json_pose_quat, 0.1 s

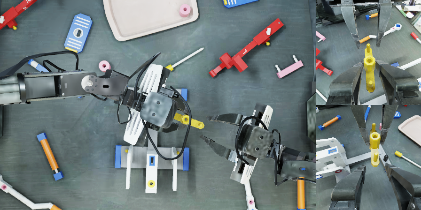R -20 -107 167, 29 82 -50, 94 -35 -2, 31. L 0 -55 177, -30 -80 -51, -94 34 1, 17. Camera 3 6 871, 3 -2 -100, 0 -100 2
{"right": {"position": [-0.020, -0.107, 0.167], "rotation": [0.292, -0.713, -0.492, -0.406], "gripper": 0.031}, "left": {"position": [0.000, -0.055, 0.177], "rotation": [0.406, 0.500, -0.712, 0.278], "gripper": 0.017}}

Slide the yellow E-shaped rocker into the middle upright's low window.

{"right": {"position": [-0.015, -0.098, 0.164], "rotation": [0.291, -0.714, -0.489, -0.409], "gripper": 0.030}, "left": {"gripper": 0.003}}
